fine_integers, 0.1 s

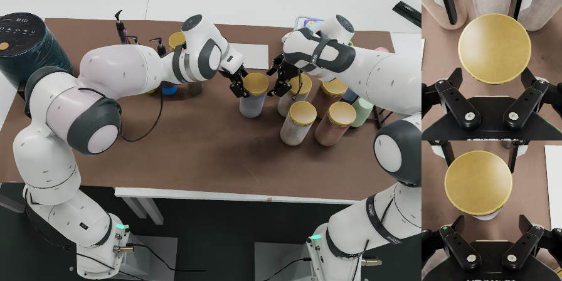R 503 -161 138, 2 47 -88, 100 0 2, 88. L 488 -82 144, 1 -54 -84, -100 -3 1, 87. Camera -196 18 1077, 44 2 -90, 5 -100 0
50275,-16123,13786,-19530,-19535,-5123,8760,48811,-8180,14368,19269,-18752,5515,8724

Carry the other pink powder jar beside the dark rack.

48901,-16375,18315,-19217,-19465,-5052,8756,48977,-6913,17532,19171,-18913,5439,8760
